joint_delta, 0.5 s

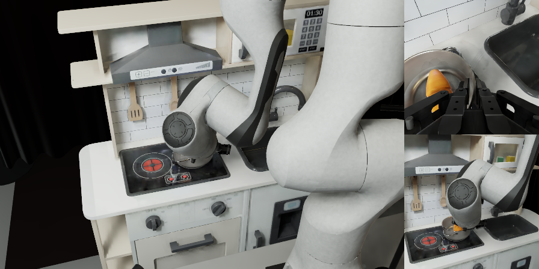R joints -14 16 38 -152 -110 132 111, 426 95 49, 61 -39 -69, -54 -84 0, 9. Camera -401 340 738, 78 -20 -60, -26 -97 -1

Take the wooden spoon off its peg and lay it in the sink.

R500405522469533544477519
